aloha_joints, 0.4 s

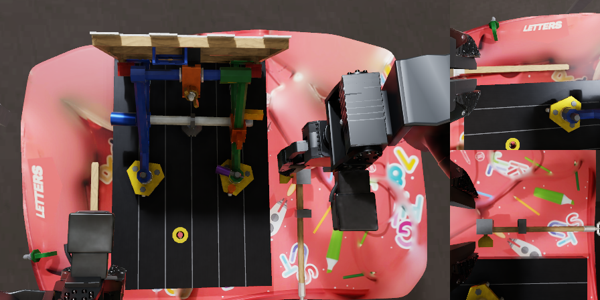R joints -49 -36 61 -71 40 -61 78, 379 -197 79, -16 -1 -99, -1 100 -1, 45. L joints -42 54 -90 -132 115 8 86, 221 143 104, 18 12 -98, -4 -99 -13, 13. Camera 301 7 858, 14 -8 -99, -1 -100 8
[-0.729, 0.942, -1.570, -2.311, 2.001, 0.140, 1.505, 0.15, -0.849, -0.624, 1.071, -1.244, 0.700, -1.059, 1.365, 0.55]

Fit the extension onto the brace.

[-0.674, 1.064, -1.568, -2.246, 1.964, 0.128, 1.216, 0.25, -0.817, -0.584, 1.072, -1.169, 0.847, -1.076, 1.225, 0.54]
